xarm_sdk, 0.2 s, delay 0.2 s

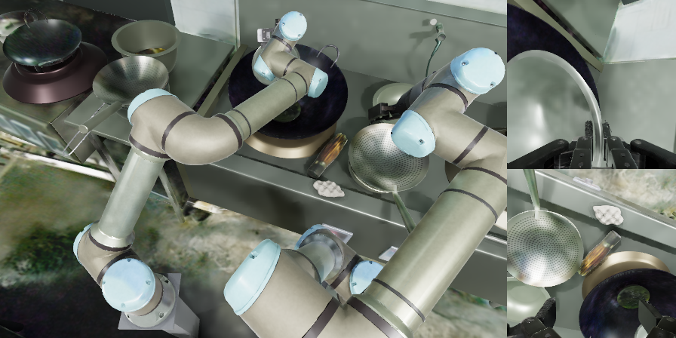R 378 -364 410, 47 2 -88, -1 100 2, 88. L 862 -90 327, 77 7 -63, 63 6 77, 11. Camera -179 7 988, 56 -1 -83, 0 -100 2
right.set_servo_cartesian([377.6, -363.8, 410.0, 179.0, 28.2, 179.9])
right.set_gripper_position(850)
left.set_servo_cartesian([862.1, -89.5, 327.5, 129.2, 0.2, 95.6])
left.set_gripper_position(108)

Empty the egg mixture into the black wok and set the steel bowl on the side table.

left.set_servo_cartesian([820.4, 25.1, 364.4, 148.9, 0.6, 109.3])
left.set_gripper_position(0)
